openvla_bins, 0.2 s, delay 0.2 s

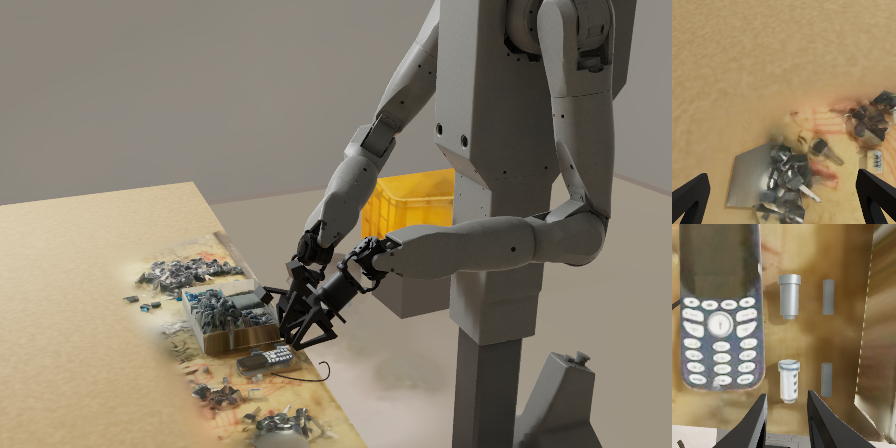R -109 252 1748, -31 93 18, -42 -31 85, 25. L -82 206 1439, -72 68 -10, -30 -19 93, 89. Base. Head 0 57. Camera 874, 0 -94 -34

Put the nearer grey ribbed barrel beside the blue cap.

126 132 128 128 128 128 75 128 128 128 128 128 128 253 128 128 128 128 128
